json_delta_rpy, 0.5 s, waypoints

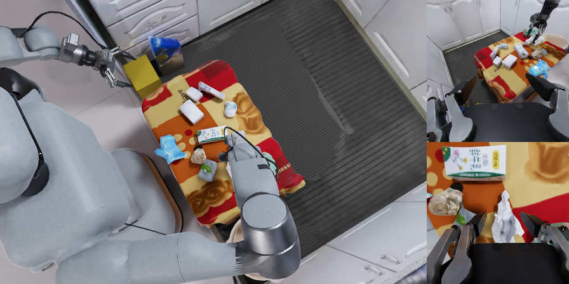R 425 -86 574, 5 17 -98, 95 -31 0, 73. L 252 330 728, 65 -43 -62, -55 -83 0, 100. Camera 269 -211 1700, 10 18 -98, 87 -50 0

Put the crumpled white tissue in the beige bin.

{"right": {"position": {"x": 1.1, "y": -0.8, "z": -26.8}, "rotation": {"roll": -0.2, "pitch": -0.4, "yaw": -0.4}, "grip": 0.64}, "left": {"position": {"x": 0.1, "y": 0.0, "z": 0.0}}}
